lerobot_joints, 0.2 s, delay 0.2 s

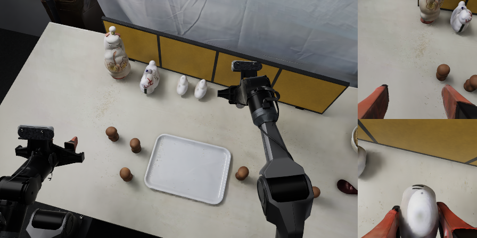R joints 21 127 -113 -5 58 11, 510 -114 141, 41 6 -91, 21 -98 3, 40. L joints 7 35 -31 0 44 0, 199 330 228, 74 14 -66, 17 -99 -2, 57. Camera -8 -48 985, 42 11 -90, 26 -97 0
{"right_j1.pos": 21.5, "right_j2.pos": 126.8, "right_j3.pos": -113.3, "right_j4.pos": -4.6, "right_j5.pos": 57.7, "right_j6.pos": 11.1, "right_grip.pos": 40, "left_j1.pos": 7.4, "left_j2.pos": 35.0, "left_j3.pos": -31.1, "left_j4.pos": -0.5, "left_j5.pos": 43.8, "left_j6.pos": 0.5, "left_grip.pos": 57}

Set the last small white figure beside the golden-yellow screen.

{"right_j1.pos": 25.9, "right_j2.pos": 147.7, "right_j3.pos": -134.7, "right_j4.pos": -9.0, "right_j5.pos": 55.5, "right_j6.pos": 21.1, "right_grip.pos": 35, "left_j1.pos": 7.4, "left_j2.pos": 35.0, "left_j3.pos": -31.1, "left_j4.pos": -0.5, "left_j5.pos": 43.8, "left_j6.pos": 0.5, "left_grip.pos": 58}
